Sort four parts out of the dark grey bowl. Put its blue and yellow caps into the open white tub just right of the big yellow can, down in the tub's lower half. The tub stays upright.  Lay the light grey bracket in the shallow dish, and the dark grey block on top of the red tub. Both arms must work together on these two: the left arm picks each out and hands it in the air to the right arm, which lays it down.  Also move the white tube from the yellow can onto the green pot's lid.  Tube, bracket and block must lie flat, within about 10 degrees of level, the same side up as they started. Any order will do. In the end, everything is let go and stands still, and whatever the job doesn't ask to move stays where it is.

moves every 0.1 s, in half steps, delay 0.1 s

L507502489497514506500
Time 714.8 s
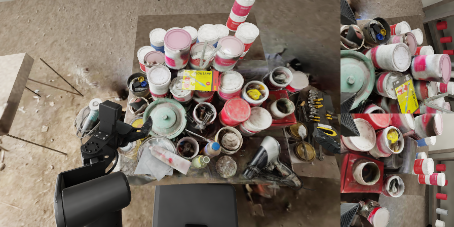C570 R632634293483556581598500520108e619623169 L469637306528559576594501465108e462624185

L514504477495528513500
L511506471494534517494
L509510469492534517494
L509508471493532515491
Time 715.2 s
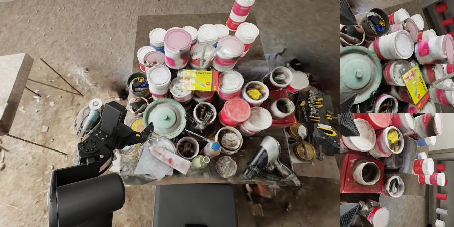C570 R632634293483556581598500520108e619623169 L473637301538565566583508444105e453619183

L511508469493532515494
L511508469492534517494
L511508471492534517500
L511508471493534515494
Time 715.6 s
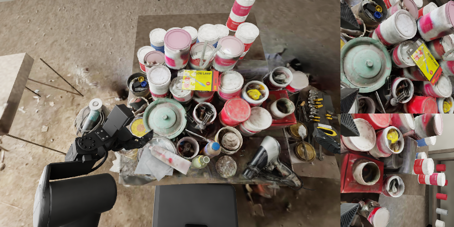C570 R632634293483556581598500520108e619623169 L476638295545572553566513426097e442611182

L511508469493534515495
L511508469494532517494
L511506471494532517495
L511506471494534517494
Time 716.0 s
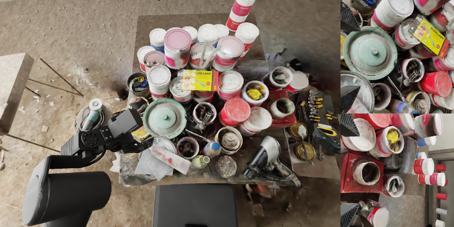C570 R632634293483556581598500520108e619623169 L479639288548579538544516412091e433603184

L510506473494534517500
L510506473493534515494
L512506473493534515500
L511508471492534517494
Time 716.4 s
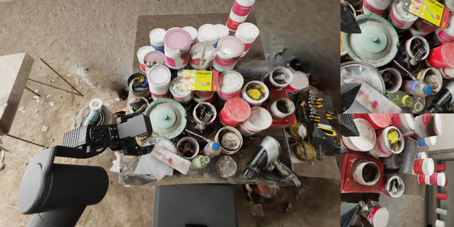C570 R632634293483556581598500520108e619623169 L482640283547585523519515403085e426595189

L513508471492534517500
L511506471494534517494
L511506471493534515500
L513506471493534515494
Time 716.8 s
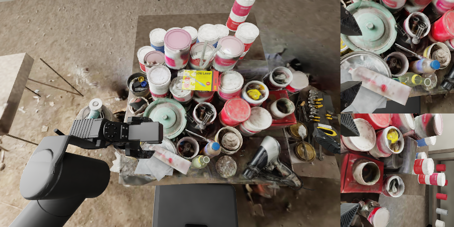C570 R632634293483556581598500520108e619623169 L485641277541591508493511401079e420588197

L513506471493534515500
L506502483497520510500
L507502487497518508495
L508502483497522508500
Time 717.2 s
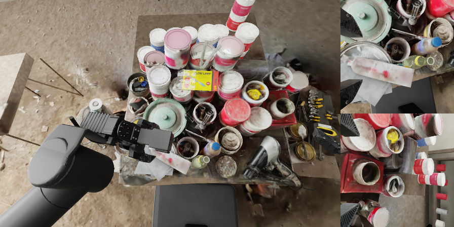C570 R632634293483556581598500520108e619623169 L487642273534594498476507403074e417582204

L508502483497522510500
L505502489497512506500
L505500491498510504500
L505500491498512504500
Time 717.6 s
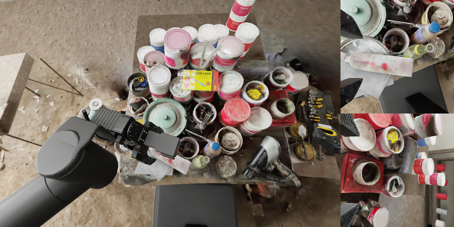C570 R632634293483556581598500520108e619623169 L488642270529595492465503406071e415577209

L507500489499514506500
L507500489499514506500
L507500489497514506500
L503500494498508504500
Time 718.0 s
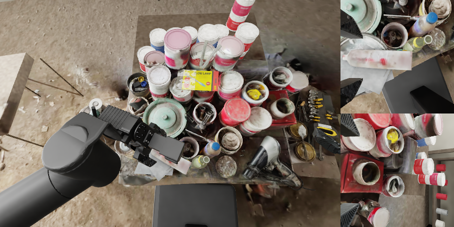C570 R632634293483556581598500520108e619623169 L489642268524596488456500410071e414573213

hold
hold
hold
hold
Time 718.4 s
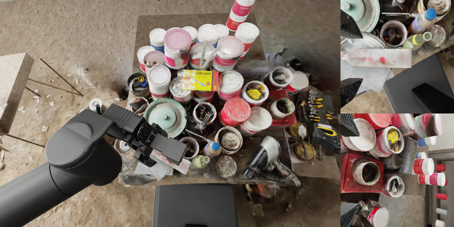C570 R632634293483556581598500520108e619623169 L489642268523597488455500411071e414570217

L506522497
L510546497
L510558495498502500500
L506560495
L500544496
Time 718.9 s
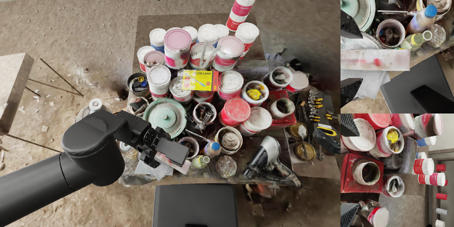C570 R632634293483556581598500520108e619623169 L493652268525596489455502411071e414562224

L495532492
L501522494
L502520498
L500512500
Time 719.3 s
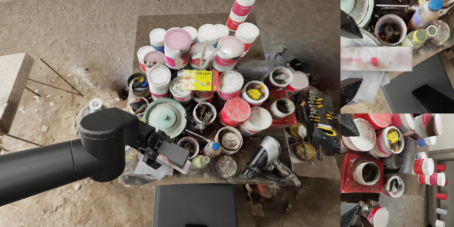C570 R632634293483556581598500520108e619623169 L493657266524596488454500411071e416553232

L498504500
L498500502500500500461
L498500502500500500461
L498500504500500500469
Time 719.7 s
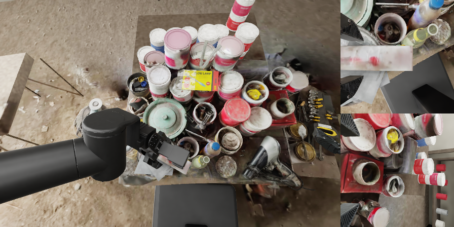C570 R632634293483556581598500520108e619623169 L492658266523596487454499411044e416552233

L498500504500500500488
L498500502500500500490
L500500502500500502490
L500500502502500502490
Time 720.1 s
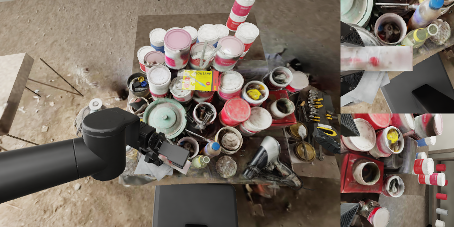C570 R632634293483556581598500520108e619623169 L492658266523596487454499411043e416552233

L500490504
L500478502
L501458510
L503446516
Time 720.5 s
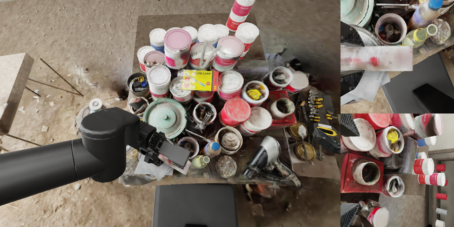C570 R632634293483556581598500520108e619623169 L492654266522597487454498411043e416553231

L504464518
L503486512
hold
hold
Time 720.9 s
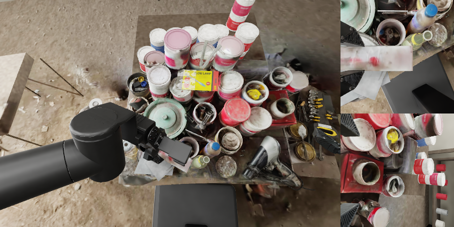C570 R632634293483556581598500520108e619623169 L492649268523597488454500411043e416553230

L493500531500496498490
L486502560500490498490
L475504579502488502490
L484504548500492502490
L487504549500492502490
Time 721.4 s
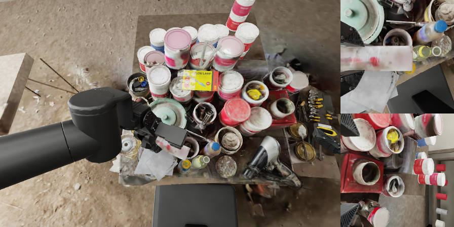C570 R632634293483556581598500520108e619623169 L490650279524597489460500408043e418549236

L486504562500490500490
L477504578502488502490
L484504548500492500490
L488510547500494500490
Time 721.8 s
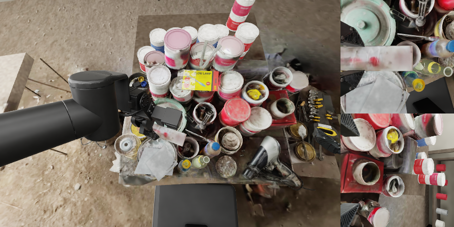C570 R632634293483556581598500520108e619623169 L487650290525597491466500406043e421546242

L485520558500492500490
L482520562502490502490
L488540543500492500490
L493558535
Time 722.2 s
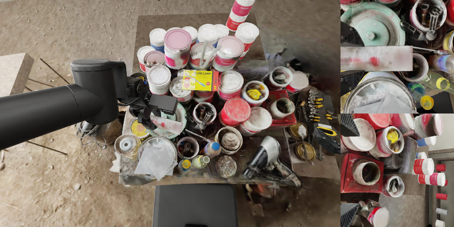C570 R632634293483556581598500520108e619623169 L485655301526596493471501404043e425546248

L492558525
L493560515
L497564510
L498562504
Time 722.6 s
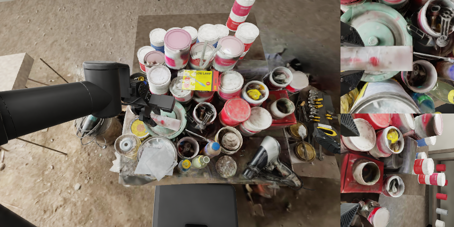C570 R632634293483556581598500520108e619623169 L483667304525596493472500404043e429549255

L498550504
L500540504
L500532504
L502526502
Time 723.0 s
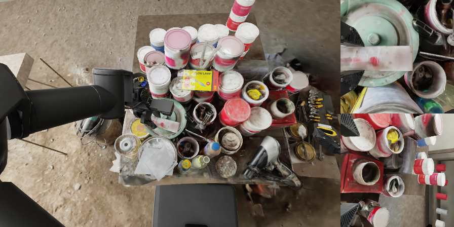C570 R632634293483556581598500520108e619623169 L483676305525596492472500404043e431554259

L500520502
L500516502
L502514504
L502514504
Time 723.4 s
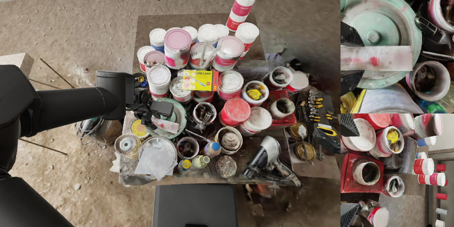C570 R632634293483556581598500520108e619623169 L483679305525596492472499404043e433556260

L502514502
L502514502
L502508502
L502502504500498500514
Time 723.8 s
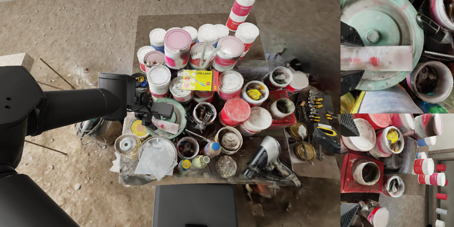C570 R632634293483556581598500520108e619623169 L483682305525596492472499404043e433557261

L502500504500498500512
L500500504502500500509
hold
hold
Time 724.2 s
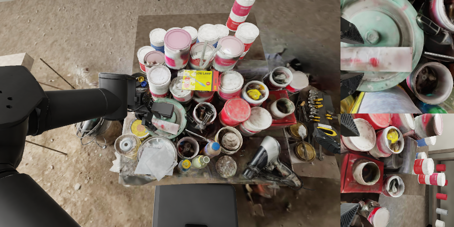C570 R632634293483556581598500520108e619623169 L483681305525596493473500404053e433556261

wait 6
L492462505
L483422510
L467430537
L455460552
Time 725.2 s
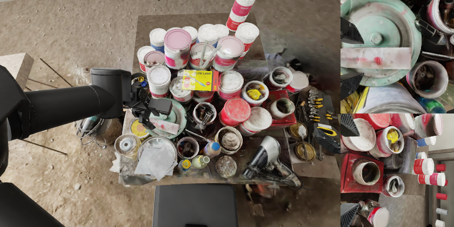C570 R632634293483556581598500520108e619623169 L480671307526596492472500404053e431554258

L451480551
L453486555500498502495
L451490555500498502495
L451492557
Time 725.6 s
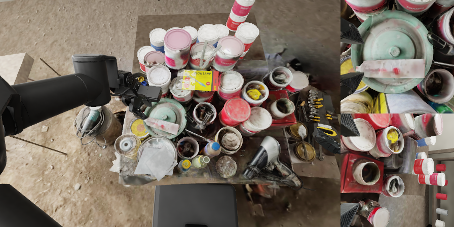C570 R632634293483556581598500520108e619623169 L471668318525596492472500404050e431554259

L453492557502492498500
L457494560504486498500
L472498541502490500500
L483498536502486498500
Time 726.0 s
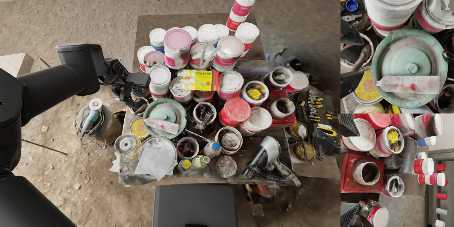C570 R632634293483556581598500520108e619623169 L462667328526596496478502402049e433556261

L484496544503478494500
L479496550507472493500
L484498548507470493500
L492498543507468493500
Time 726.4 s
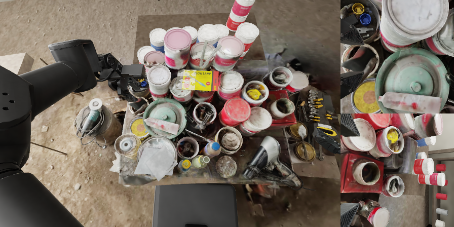C570 R632634293483556581598500520108e619623169 L460666337531595505496506400049e434559262

L494500543509466493500
L498500540509466491500
L501502536507466491500
L502504538507466491500
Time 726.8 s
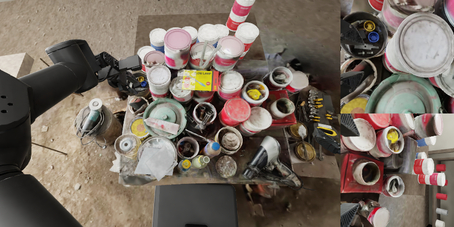C570 R632634293483556581598500520108e619623169 L459666346533592519522513403049e434560261

L506508540507466491500
L508516541507466491500
L512520537507470493500
L510518525504480496500
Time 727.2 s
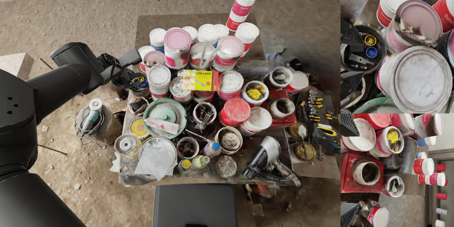C570 R632634293483556581598500520108e619623169 L460668354532589533545516412049e435563262

L510518517502486496500
L508516519504488498500
L507516515502490498500
L507512513502492498500
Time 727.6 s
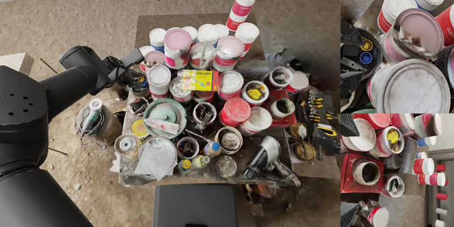C570 R632634293483556581598500520108e619623169 L462671357532587537552517416049e437565264

L505510512502492498500
L505510510500492498500
L505510510500494498500
L505508512502494498500
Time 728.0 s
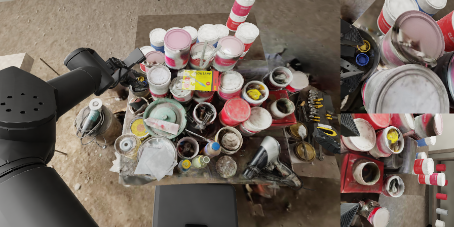C570 R632634293483556581598500520108e619623169 L463673359531587540557517419049e438567265

L503508510502494500500
L503504506
hold
hold
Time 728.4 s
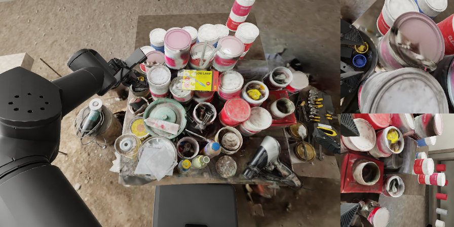C570 R632634293483556581598500520108e619623169 L463674360530586541558518421049e439568265

hold
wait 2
L506510501500500500460
L513522505500502500460
L514528505500502500461
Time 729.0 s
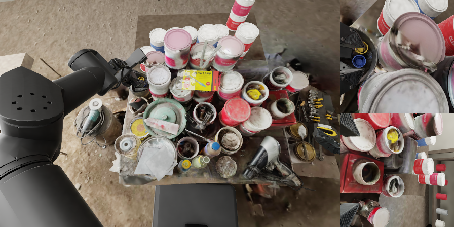C570 R632634293483556581598500520108e619623169 L464676361530586541558518421020e440569266

L509526505500500500479
L505524506500500500493
L505524506
L504520502
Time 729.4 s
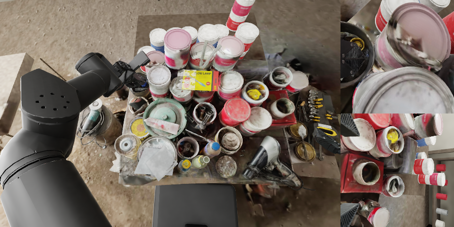C570 R632634293483556581598500520108e619623169 L465681363530586541558518421000e444573268

L502518498
L502514500
L502514500
L498510498
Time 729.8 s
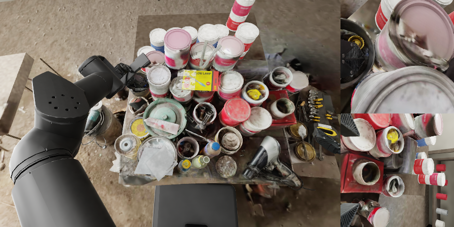C570 R632634293483556581598500520108e619623169 L466683363530586542558518421000e446576269

L493510495
L489508495
L486508495
L485508493
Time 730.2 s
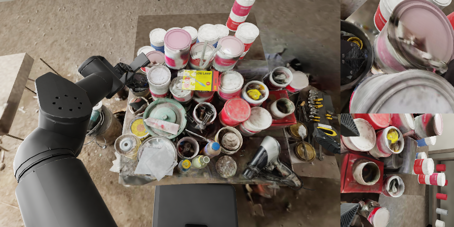C570 R632634293483556581598500520108e619623169 L465683364531585542558518421000e446576269

L487508493
L489508493
L489510493
L493498493
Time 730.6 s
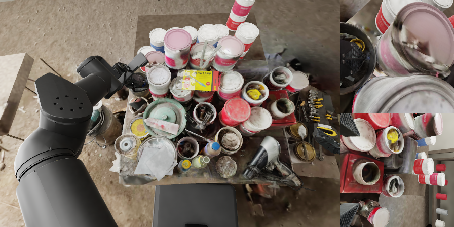C570 R632634293483556581598500520108e619623169 L464683364531585542558518421000e446576268

L495486492
L493468493500496498514
L494452497501490494510
L494462497503482488527
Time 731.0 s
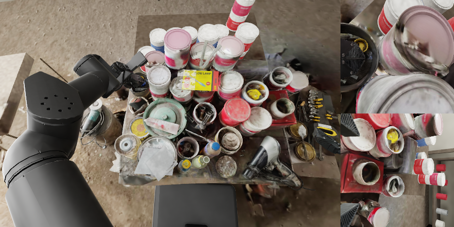C570 R632634293483556581598500520108e619623169 L462679362530586542562516423008e442573267

L500476500505476486521
L497490494502474484534
L499494492502474484525
L497498494501484492516
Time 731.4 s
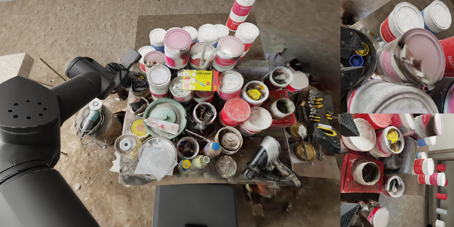C570 R632634293483556581598500520108e619623169 L461675362530581551576511437043e437571263

L502500496500496496506
hold
hold
hold
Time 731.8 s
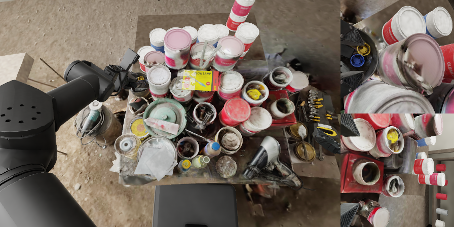C570 R632634293483556581598500520108e619623169 L462675362531580551578510438048e437572262

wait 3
L500512502500502500492
L503526506498502498492
L507540507498500498493
L509542509
L506536503
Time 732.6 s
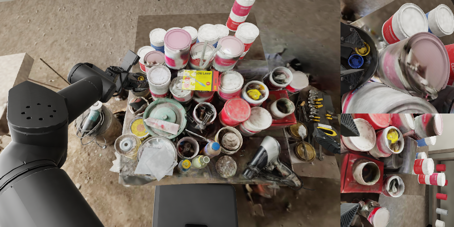C570 R632634293483556581598500520108e619623169 L462681364532580551578508438040e440576264

L504526502
L504516504
L506514503
L504508502
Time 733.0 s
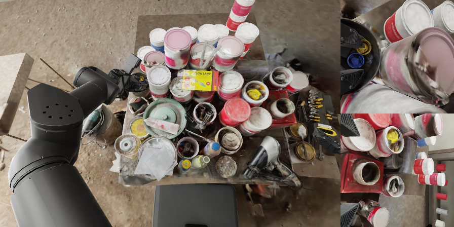C570 R632634293483556581598500520108e619623169 L463685364532580550578508438040e443579265

L502504500
L502502500500502500480
L504502500500502500480
L504502498498502500484
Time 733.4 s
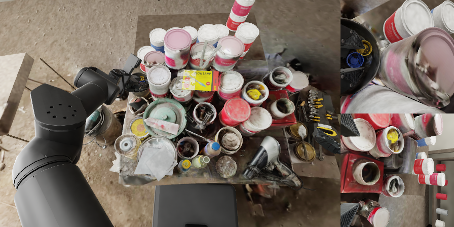C570 R632634293483556581598500520108e619623169 L462685364532580550578508438027e443580266

L504502500498500500493
L504502500500500500493
L504502500500500502493
L504494498
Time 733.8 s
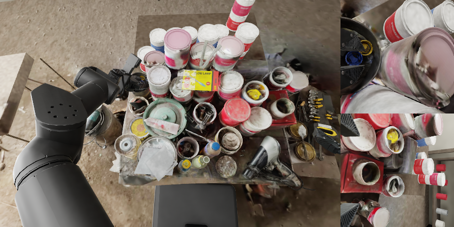C570 R632634293483556581598500520108e619623169 L462685365532580550578508438027e443579265

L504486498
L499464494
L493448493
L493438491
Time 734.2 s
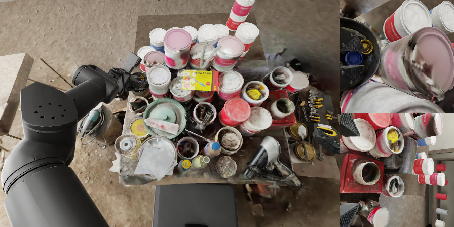C570 R632634293483556581598500520108e619623169 L462680363531581550578508438027e440575264

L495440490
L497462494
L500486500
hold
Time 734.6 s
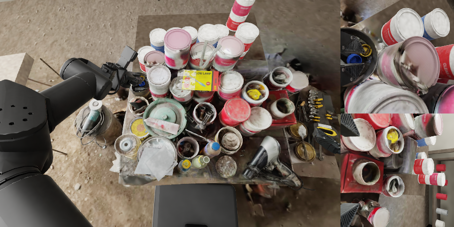C570 R632634293483556581598500520108e619623169 L461672362532580550578508438020e435570261

L500500500
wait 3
L500504500495510507520
L502506500491518511520
L502504504491522513516
